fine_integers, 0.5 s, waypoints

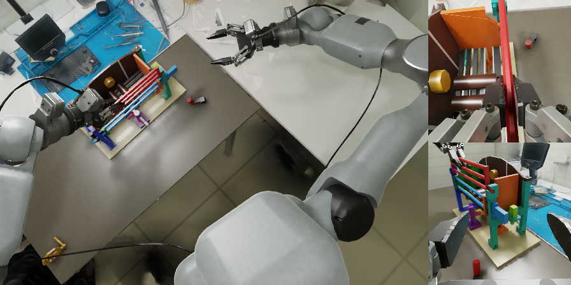R 529 -236 212, 40 90 -17, 91 -41 0, 80. L 530 59 206, 17 -70 -69, -98 -21 -3, 8. Camera 98 34 1074, 22 -14 -96, -55 -84 0
52876,-23631,21237,-16581,-10750,-13976,7990,53044,5885,20604,19500,-16005,8544,795

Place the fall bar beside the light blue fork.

52897,-23658,21247,-16581,-10744,-13975,7990,53701,6015,20475,19371,-14334,6310,0
